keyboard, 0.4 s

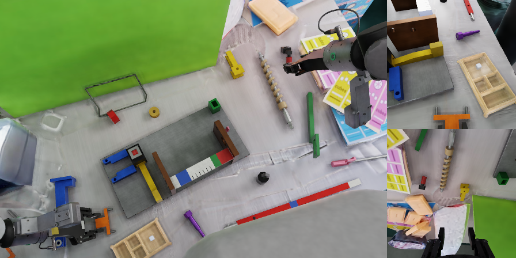R 230 683 401, -24 86 45, -88 0 -47, 38. L -245 910 73, 63 76 15, 22 0 -97, 32. Camera 928, 0 94 34, 100 0 0

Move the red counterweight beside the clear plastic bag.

L> a7 r9 s2 z2
